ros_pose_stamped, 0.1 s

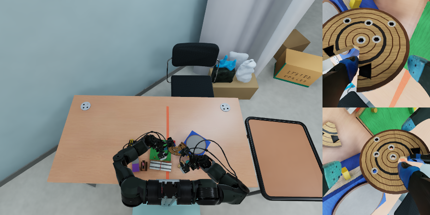R 234 -107 156, 36 49 -80, 57 56 60, 73. L 309 -22 132, 6 -66 -75, -10 74 -67, 63. Camera -84 30 1320, 51 1 -86, 1 -100 0
right_pose: {position: {x: 0.2345, y: -0.1073, z: 0.1561}, orientation: {x: 0.355, y: 0.879, z: 0.309, w: 0.079}}
right_gripper: {position: 0.0734}
left_pose: {position: {x: 0.3087, y: -0.0217, z: 0.1317}, orientation: {x: -0.057, y: 0.932, z: -0.357, w: 0.008}}
left_gripper: {position: 0.0634}

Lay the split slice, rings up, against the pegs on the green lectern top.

right_pose: {position: {x: 0.2500, y: -0.0851, z: 0.1501}, orientation: {x: 0.263, y: 0.920, z: 0.272, w: 0.101}}
right_gripper: {position: 0.0727}
left_pose: {position: {x: 0.3097, y: -0.0028, z: 0.1346}, orientation: {x: 0.001, y: 0.964, z: -0.264, w: 0.041}}
left_gripper: {position: 0.0223}
